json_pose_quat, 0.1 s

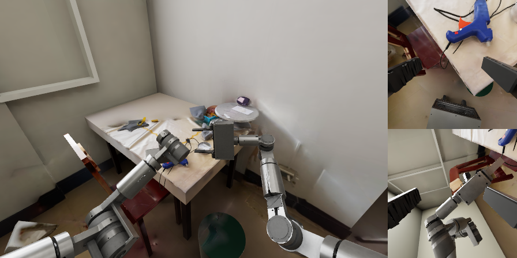R 673 -12 293, 19 97 -13, -23 -9 -97, 96. L 700 143 124, 45 11 -89, 24 -97 0, 96. Base. Camera 53 0 733, 85 0 -52, 0 -100 0
{"right": {"position": [0.673, -0.012, 0.293], "rotation": [0.658, -0.737, 0.152, 0.006], "gripper": 0.096}, "left": {"position": [0.700, 0.143, 0.124], "rotation": [0.029, -0.964, -0.116, -0.237], "gripper": 0.096}, "base": [0.000, 0.000, 0.000]}

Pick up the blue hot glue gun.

{"right": {"position": [0.673, -0.012, 0.294], "rotation": [0.659, -0.737, 0.153, 0.007], "gripper": 0.095}, "left": {"rotation": [0.029, -0.964, -0.115, -0.237]}, "base": [0.010, 0.000, -0.005]}
